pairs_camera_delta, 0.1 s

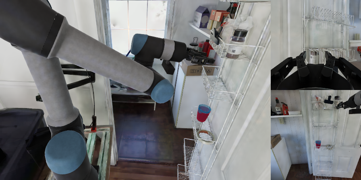R 284 -128 594, 97 14 17, -8 -53 85, 61. Camera 635, 1 -85 -53

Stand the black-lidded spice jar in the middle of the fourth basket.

position x=+2 y=-54 z=-51 rotation rx=+0.6 ry=+0.8 rz=-5.3 grip=+5
